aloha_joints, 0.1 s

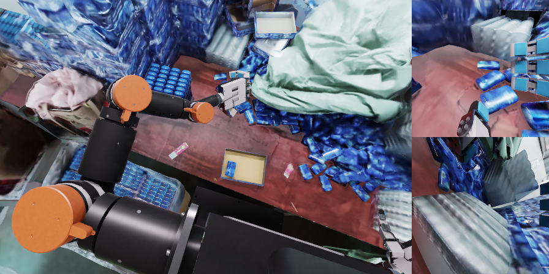R joints 91 -58 11 79 -105 -128 -41, 279 -477 146, 79 1 -61, -32 86 -40, 142, tips -101 -34 149, -164 -200 127, -134 -219 125, -105 -237 123. L joints -13 90 -142 79 5 -30 105, 620 233 30, 47 64 -61, 87 -44 21, 59, tips -102 58 140, -111 134 142, -82 147 140, -51 156 134. Camera 85 158 939, 31 10 -95, 30 -95 0
[-0.235, 1.569, -2.486, 1.386, 0.085, -0.516, 1.834, 0.41, -0.102, 0.058, 0.140, -0.111, 0.134, 0.142, -0.082, 0.147, 0.140, -0.051, 0.156, 0.134, 1.590, -1.021, 0.184, 1.385, -1.836, -2.241, -0.720, 1.00, -0.101, -0.034, 0.149, -0.164, -0.200, 0.127, -0.134, -0.219, 0.125, -0.105, -0.237, 0.123]

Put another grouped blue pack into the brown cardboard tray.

[-0.224, 1.574, -2.487, 1.365, 0.092, -0.509, 1.829, 0.40, -0.102, 0.058, 0.140, -0.111, 0.134, 0.142, -0.082, 0.147, 0.140, -0.051, 0.155, 0.133, 1.590, -1.021, 0.184, 1.385, -1.836, -2.241, -0.720, 1.00, -0.102, -0.034, 0.149, -0.164, -0.200, 0.127, -0.135, -0.219, 0.125, -0.105, -0.237, 0.123]
